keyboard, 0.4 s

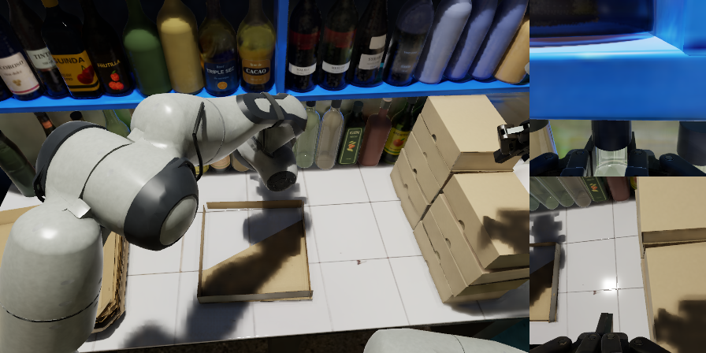R 432 481 448, -14 94 30, 99 14 2, 0. L -2 690 846, -10 18 98, 99 0 10, 27. Camera 962, 0 77 64, 100 0 0

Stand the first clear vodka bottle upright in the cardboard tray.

L> x27
